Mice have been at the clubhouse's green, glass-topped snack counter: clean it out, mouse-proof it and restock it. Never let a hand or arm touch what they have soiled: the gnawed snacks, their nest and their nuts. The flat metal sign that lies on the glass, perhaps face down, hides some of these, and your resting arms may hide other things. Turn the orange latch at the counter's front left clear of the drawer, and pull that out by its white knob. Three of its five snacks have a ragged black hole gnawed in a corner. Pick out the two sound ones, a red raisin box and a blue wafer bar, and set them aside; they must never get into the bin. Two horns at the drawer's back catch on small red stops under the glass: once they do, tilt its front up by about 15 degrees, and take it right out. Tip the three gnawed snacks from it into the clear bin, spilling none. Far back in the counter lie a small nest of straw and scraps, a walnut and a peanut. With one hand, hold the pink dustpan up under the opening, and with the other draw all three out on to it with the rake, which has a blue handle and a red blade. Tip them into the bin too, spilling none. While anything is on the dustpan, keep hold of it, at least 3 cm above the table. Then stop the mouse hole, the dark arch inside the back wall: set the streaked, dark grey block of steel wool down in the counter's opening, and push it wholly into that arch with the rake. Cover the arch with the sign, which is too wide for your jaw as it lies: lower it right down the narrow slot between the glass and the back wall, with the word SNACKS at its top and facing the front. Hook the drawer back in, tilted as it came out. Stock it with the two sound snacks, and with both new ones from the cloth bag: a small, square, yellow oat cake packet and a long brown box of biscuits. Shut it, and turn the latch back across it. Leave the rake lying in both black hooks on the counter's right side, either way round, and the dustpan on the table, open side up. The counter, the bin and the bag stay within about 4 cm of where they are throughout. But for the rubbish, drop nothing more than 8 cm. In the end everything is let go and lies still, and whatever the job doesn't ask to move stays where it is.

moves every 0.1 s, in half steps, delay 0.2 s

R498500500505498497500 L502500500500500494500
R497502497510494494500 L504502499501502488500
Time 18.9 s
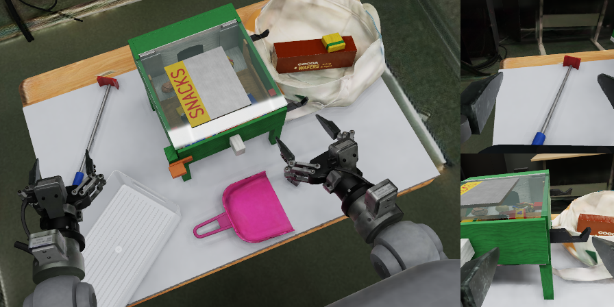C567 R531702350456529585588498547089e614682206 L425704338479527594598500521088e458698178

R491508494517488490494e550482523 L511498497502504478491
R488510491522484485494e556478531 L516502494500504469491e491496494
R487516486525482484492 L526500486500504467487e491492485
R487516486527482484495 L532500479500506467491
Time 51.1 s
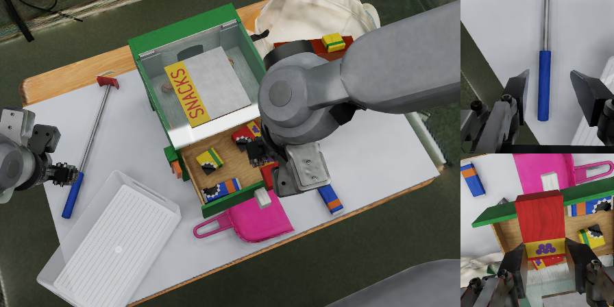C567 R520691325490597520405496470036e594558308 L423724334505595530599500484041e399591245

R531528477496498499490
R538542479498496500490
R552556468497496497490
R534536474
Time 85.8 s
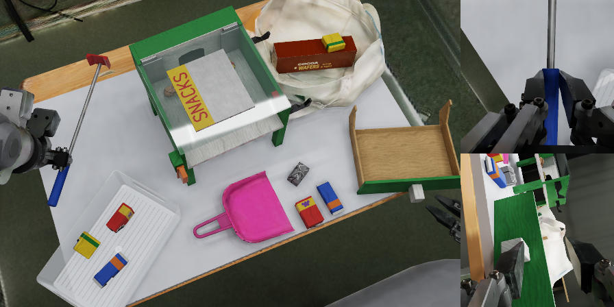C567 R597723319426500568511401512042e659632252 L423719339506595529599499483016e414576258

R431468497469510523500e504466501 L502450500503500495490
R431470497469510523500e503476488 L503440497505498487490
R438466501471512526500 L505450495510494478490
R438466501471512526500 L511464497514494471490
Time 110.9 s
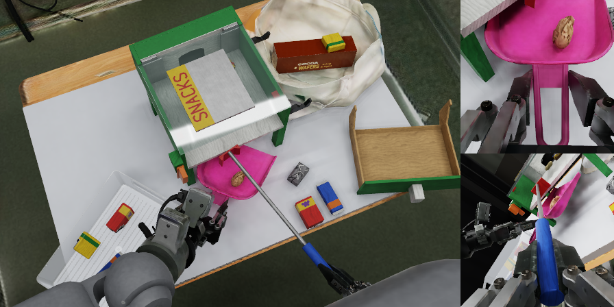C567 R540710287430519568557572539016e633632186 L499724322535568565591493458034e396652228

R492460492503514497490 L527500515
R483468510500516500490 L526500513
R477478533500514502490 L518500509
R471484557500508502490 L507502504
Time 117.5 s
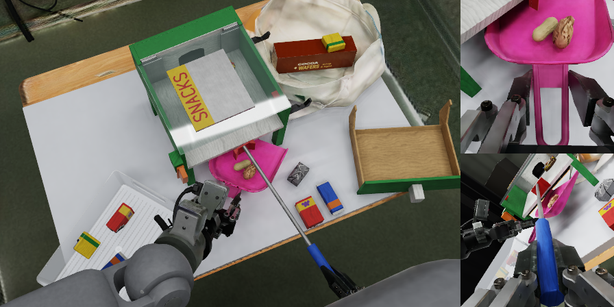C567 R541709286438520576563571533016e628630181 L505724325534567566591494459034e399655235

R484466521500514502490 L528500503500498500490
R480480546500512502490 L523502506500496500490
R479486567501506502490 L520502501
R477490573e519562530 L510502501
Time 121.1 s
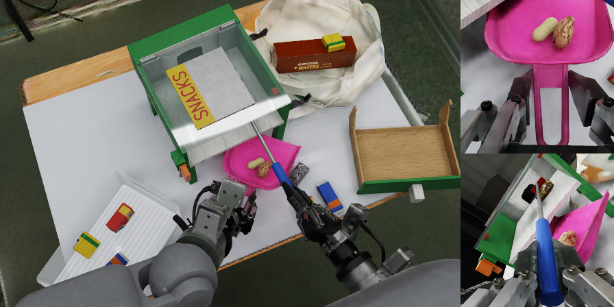C567 R527710324445518581564572527016e627665199 L511724326532567567592494462034e403659240

R523504444
R524502440
R524502438
R524504438
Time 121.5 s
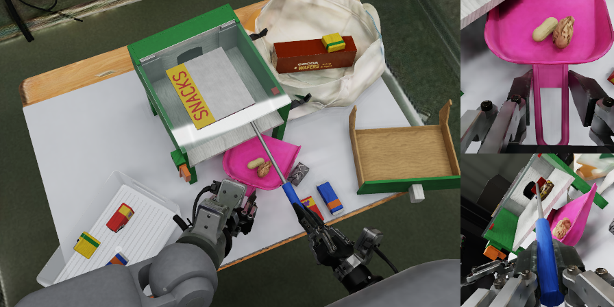C567 R532710312445518581564572528016e630654193 L511724326532567567592494462034e403659240

R523504442e494446466
R523506442e487448464
R524506455
R520506462
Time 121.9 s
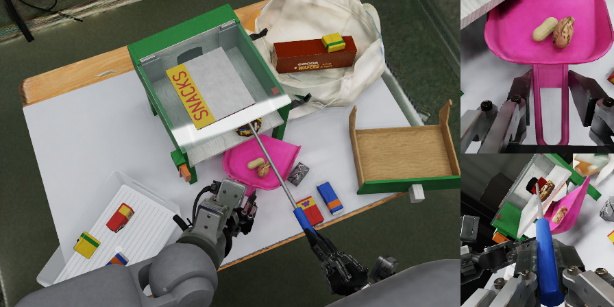C567 R537710300444518581564572528016e631644188 L511724326532567567592494462034e403659240

R517504467
R514504469e483472477
R514502471e480472474
R515502473
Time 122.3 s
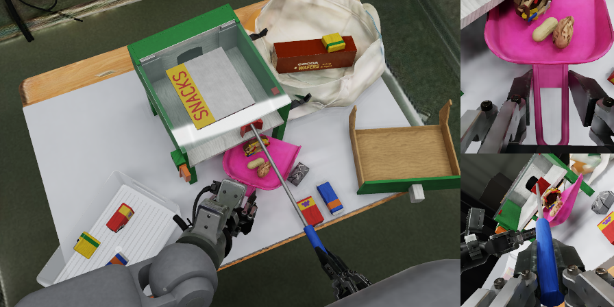C567 R540710293444518581564572528016e630637184 L511724326532567567592494462034e403659240

R511502482
R508504486
R508504484
R508504484e485486486
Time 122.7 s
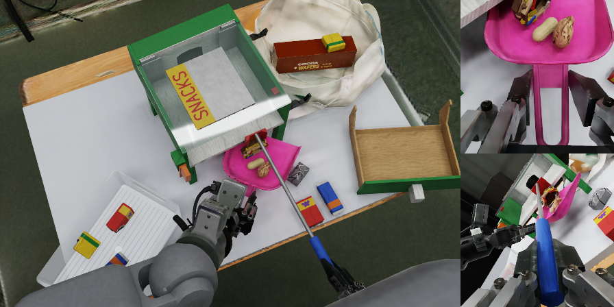C567 R542710289444518581564572528016e627633181 L511724326532567567592494462034e403659240

R508504486e484488483
R509504488
R507504487
R505504487
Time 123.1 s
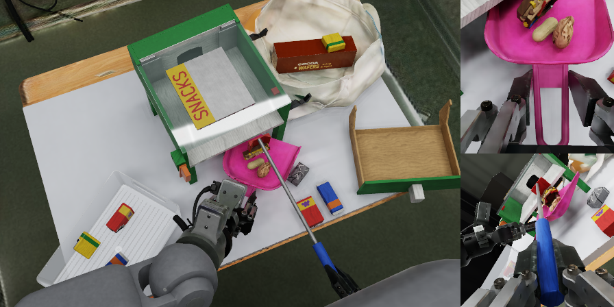C567 R543710286444518581564572528016e626631180 L511724326532567567592494462034e403659240

R504500493
R501500496
hold
hold
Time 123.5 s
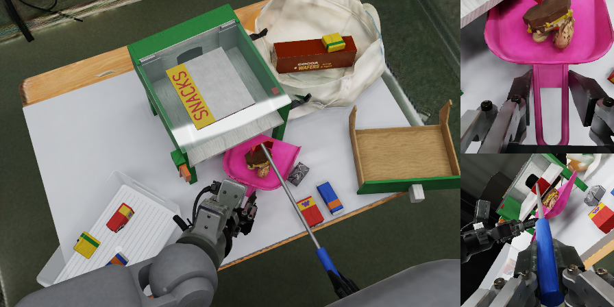C567 R544710285444519581564572527016e626630179 L511724326532567567592494462034e403659240

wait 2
R502492500
R503484503500498500490
R512470509500494500490
R519458515500492500490
R536458522500494498490e518454511
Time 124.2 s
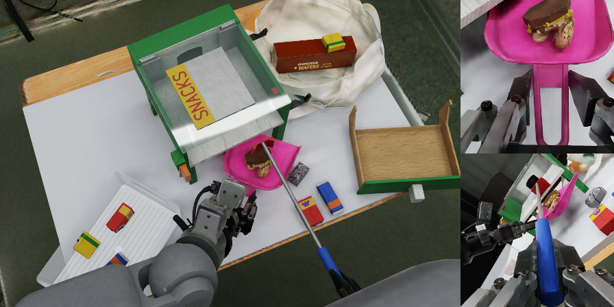C567 R546707285443519580564572528016e627626180 L511724326532567567592494462034e403659240

R551462526500494498490e513452507
R546474522
R545480524 L502500499
R552482530
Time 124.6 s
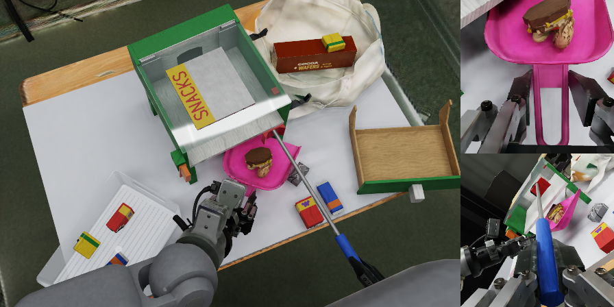C567 R553701289441519579563572530016e631619182 L511724326532567567592494462034e403659241

R556482533500496498490 L503500497
R549486542e512492511 L503502488
R549490550e508506508 L507502481
R547488551 L508502477
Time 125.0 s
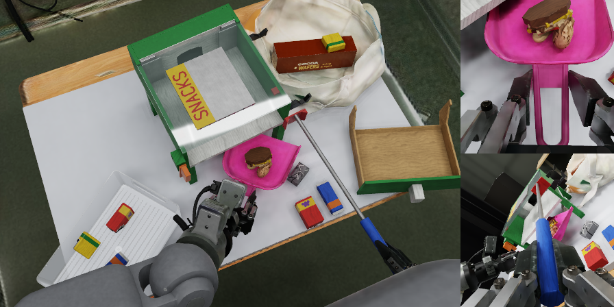C567 R564697296440520577562572530016e635615186 L512724326532567567592494462034e403659240

R519492556 L510502470
R495496567 L512502462
R486492562 L514502462
R474490559504500501490 L511502464
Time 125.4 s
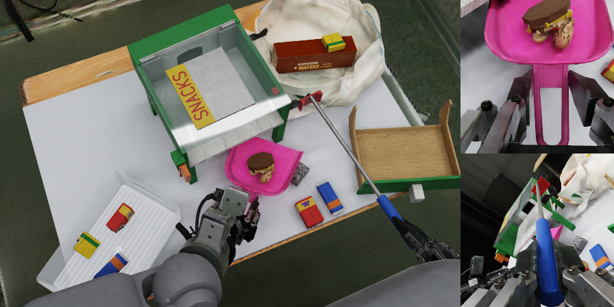C567 R570696306440520578563572530016e637617189 L513724322532567567592494462034e403660239

R466494561e511560521 L508500463
R456492565 L509502459
R472492544 L507500473
R471492542501500502490 L497498472498506500490
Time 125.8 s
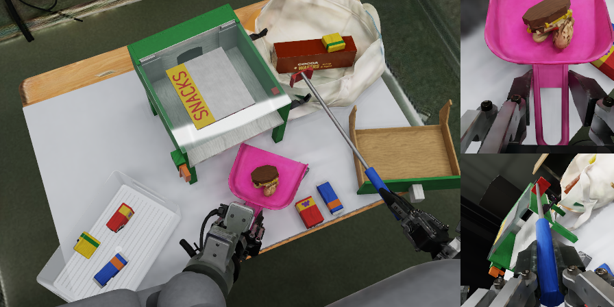C567 R565696320441520578564571530016e641628194 L515723315532567567592494462034e403661237

R467500556 L486496467500508502490
R456494565 L481494462500510502490e476480459
R469492542 L492496473500508500490e485488469
R471494542 L480494474500508500490
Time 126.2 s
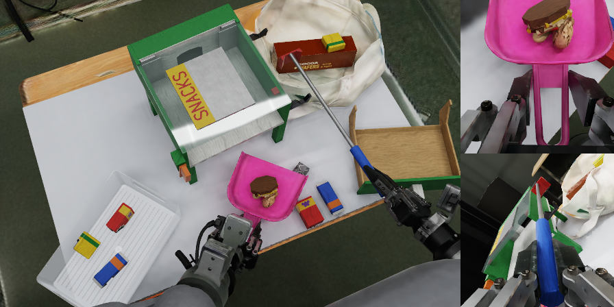C567 R560696329442520579564571529016e643637200 L513723310534567566591495458034e400659233

R467500556 L470488465498514500490
R461494564502500500490e496572547 L459486465500514502490
R459494564e492572547 L459482467501514502490
R458494566 L458482462500516502490
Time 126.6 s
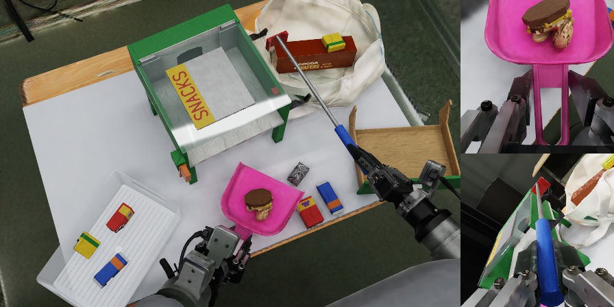C567 R554695339442520579564571529016e644647208 L508721304539568562587494451034e395651224

R461494562 L459482465500516502490
R461494562 L456478464500516502490
R461496564500502500490 L448474460500518502490
R469496548 L459480473500512502490
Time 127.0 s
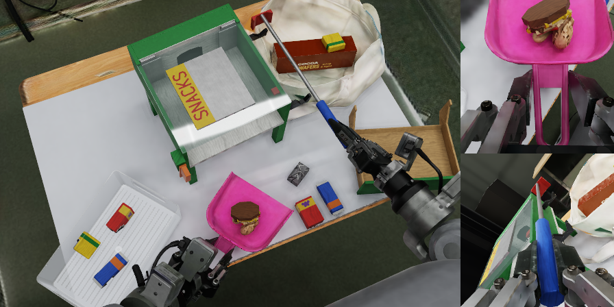C567 R546695351442519579564572529016e643660218 L500717296546568557581495441034e389639210

R477504527 L458478477500512502490
R485520517 L453472467500518502490
R491520512 L454478480501512502490
R495528505 L454476486502512500490
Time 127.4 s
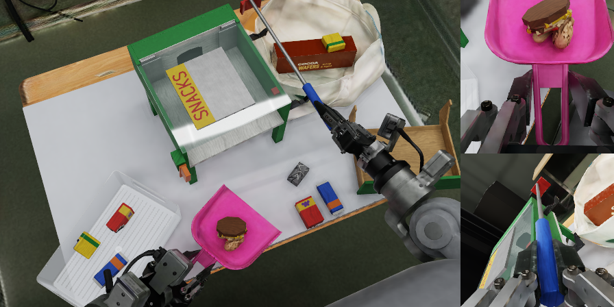C567 R541697359443519580564572529016e641668226 L490712288553569550571496430034e389627193

R496540501 L445472480500516500490
R498538500 L447478488501508502490
R498526500 L446478494501508504490
R498522501 L441474489500514502490
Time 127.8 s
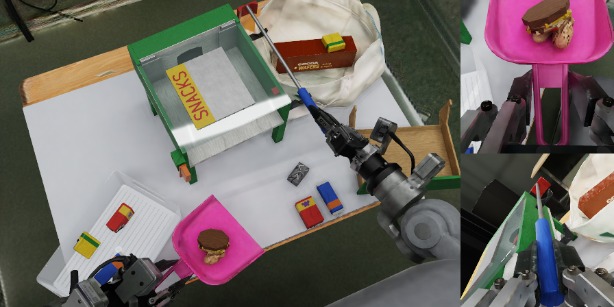C567 R540702360443519580564571529016e639671228 L483707284557569545565496424034e391620181

R498518501 L444478500501508502490
R500510502e491508496 L441482505501506502490
Re493506494 L435480502501510502490
L438486509501506502490
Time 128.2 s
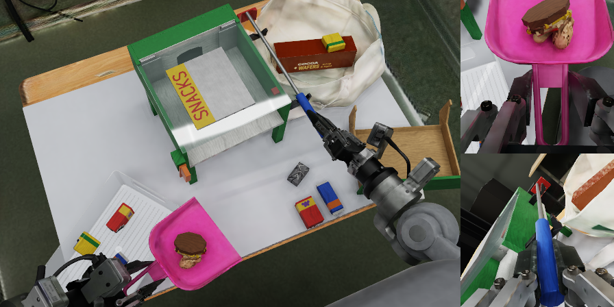C567 R540706360443519580564571529016e638672228 L473702282561569539557496418034e394618174

L439488513500504502490
L432490516500506502490
L442492518
L441498520501504502490
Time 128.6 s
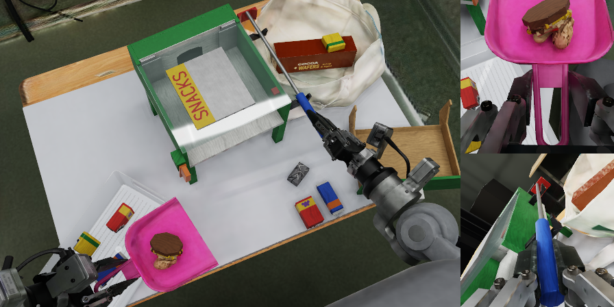C567 R540706360443519580564572529016e637673227 L462699283562569536553497415034e394617172

L436498523500506500490
L440500524
L440504524500500502490
L438506525
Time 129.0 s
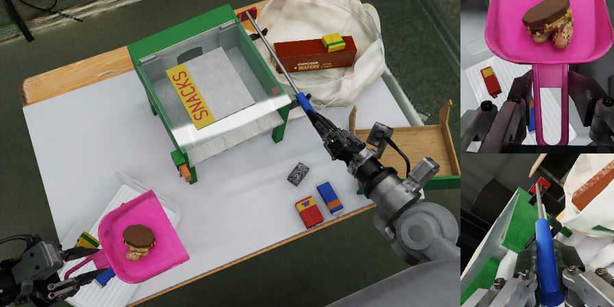C567 R540706360443519580564572529016e637673227 L449698287563570534550498413034e393618176

L444504527501500502490
L444508527
L439512530500502500490
L444512525
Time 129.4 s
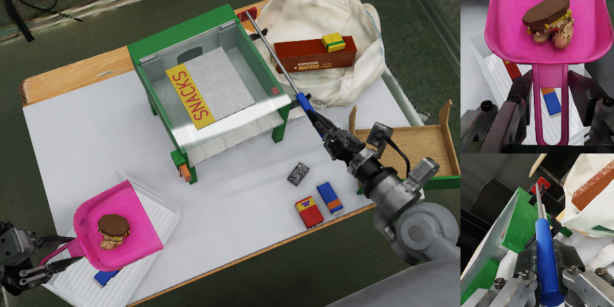C567 R540706360443519580564572529016e637673227 L440699291563570534548498413034e391619180

L444512527
L441514530500500500490e492522533
L448514526e495522528
L448516524501498502490
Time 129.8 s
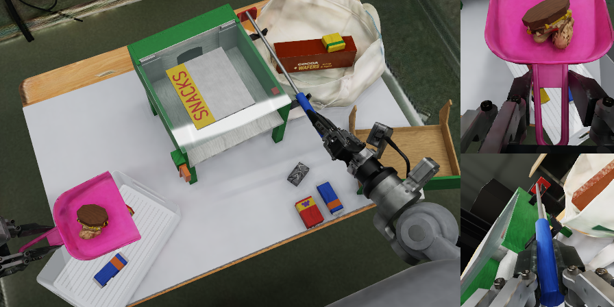C567 R540706360443519580564572529016e637673227 L428701298564570533547499412034e389621187

L444518525503500505490
L451510521510498511490
L466504512514496516490
L490494499520498520490
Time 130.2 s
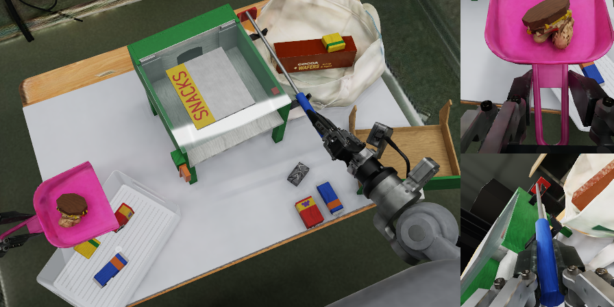C567 R540706360443519580564572529016e637673227 L417704303560571536547505412034e389623190

L506490491523500522490
L516486486522500526490
L522486485520502526490
L528484489520504528490
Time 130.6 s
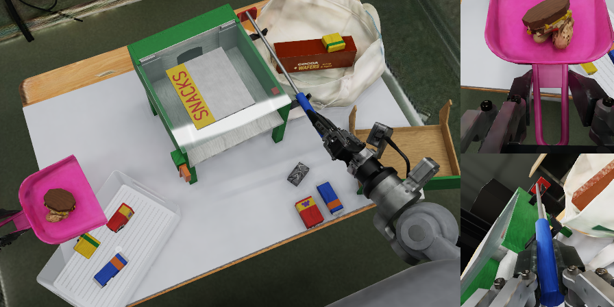C567 R540706360443519580564572529016e637673227 L414703303546574549546527416034e391620181

L526484488517502529490
L530486487515504529490
L530488489515506529490
L530488489515506529490
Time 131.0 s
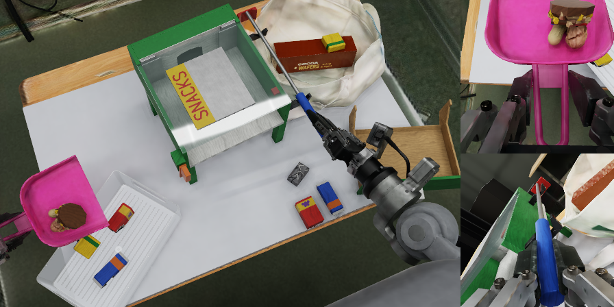C567 R540706360443519580564572529016e637673227 L417699302530575559537548421034e395617171

L532490490513506528490
L534490488516508527490
L534490488516510527490
L531494485516510527490
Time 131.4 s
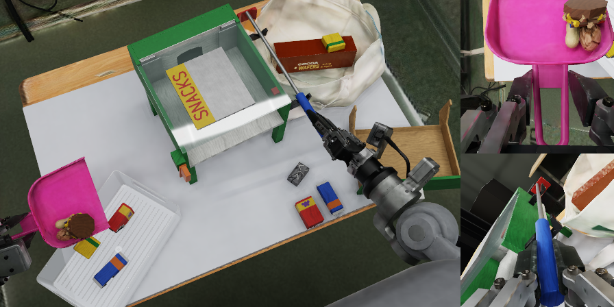C567 R540706360443519580564572529016e637673227 L421697302515572568520565427034e399614165

L530492487518510525490
L527498482519510521490
L526500480522512520490e517466484
L519506476523512516490e514464487
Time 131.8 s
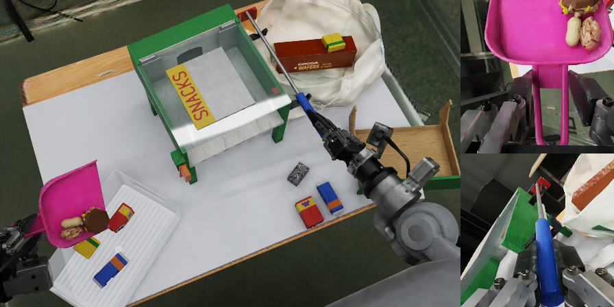C567 R540706360443519580564572529016e637673227 L425694300507563577501577437034e402610160

L515510473523512514490
L511512472526512513490
L507514473526512513490
L501518473523510514490
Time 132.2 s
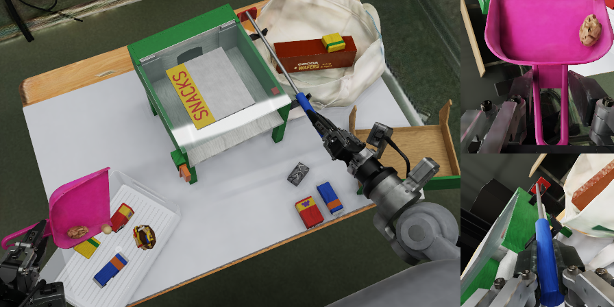C567 R540706360443519580564572529016e637673227 L429693297509546588485588456034e404605158

L500518475525510515490
L502520476524512512490
L500524477520510509490
L496518483514506508490
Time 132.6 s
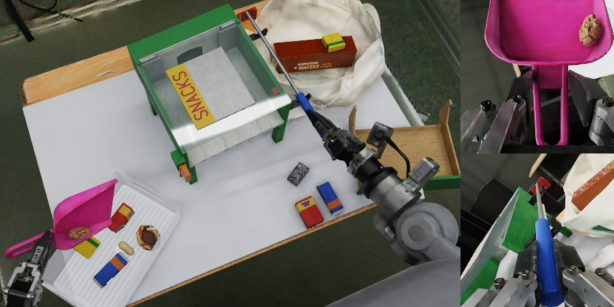C567 R540706360443519580564572529016e637673227 L430693293513528595472593477034e402606161

L498518483514506508490
L500512484518508511490
L498518485511506507490
L495514488507504504490
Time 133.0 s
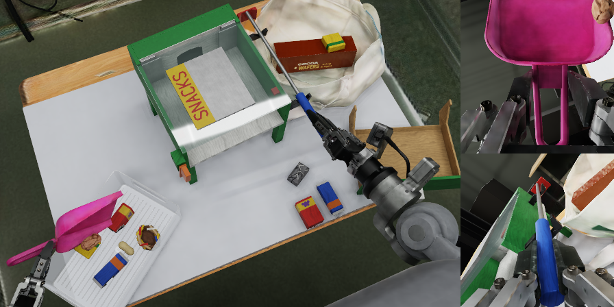C567 R540706360443519580564572529016e637673227 L431694291517516597466593490034e399609165

L498510491511504507490
L500510494505502505490
L500510494
L499504496
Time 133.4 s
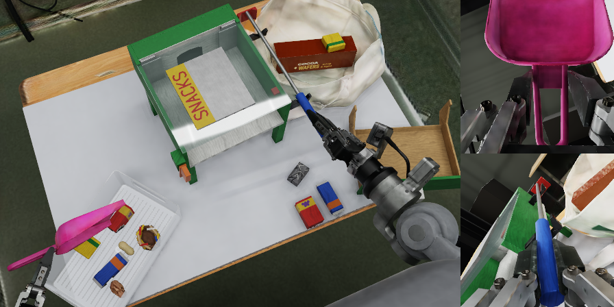C567 R540706360443519580564572529016e637673227 L431696290520510598462592499034e397612168

L499502496
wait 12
L499496504500500494490
R500502500 L499490506499498489490
R500504500500500500524 L493476511497496481490
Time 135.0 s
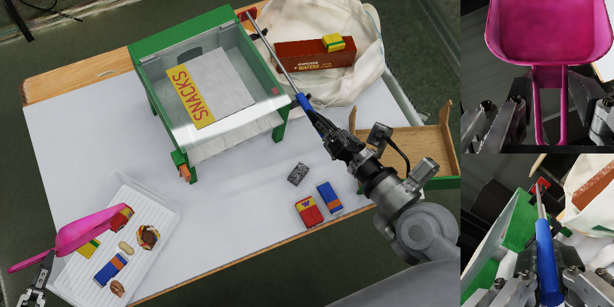C567 R540706360443519580564572529016e637673227 L430697289520510597462593498034e397612168

R500504500500500500524 L494466515493496471490
R500500500500500500520 L494466517486494474490
R503496503502502500507 L494470517479492476490
R517484504 L495472519477492478490
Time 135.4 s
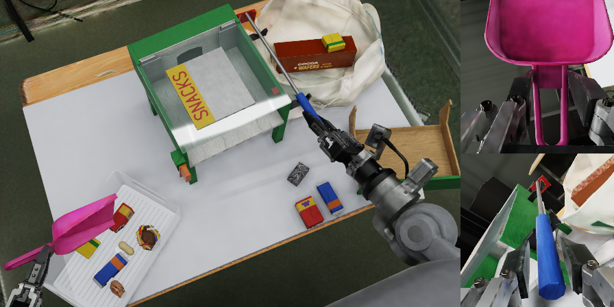C567 R539707359442520579564572529037e637673227 L429693291519515597480597489034e399608164

R530474504 L498474524477492478490
R542462505503496495500 L496478532477492478490
R548458504505492489500 L492480537476492479490
R541466500508488477506 L488484546476492479490
